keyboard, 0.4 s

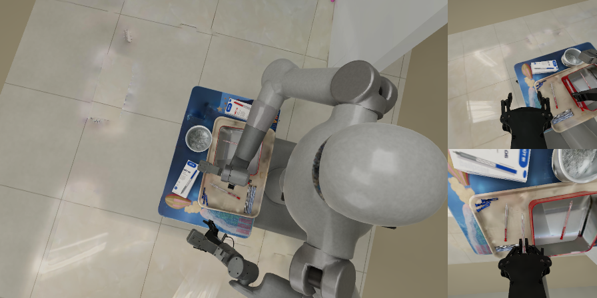R 48 1265 37, 0 100 0, 28 0 96, 7. L -73 1136 -161, -55 77 32, 50 0 87, 70. Camera 1348, 1 99 13, 100 -1 0

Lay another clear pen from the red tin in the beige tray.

R> a9 f30 s25 e3 x7
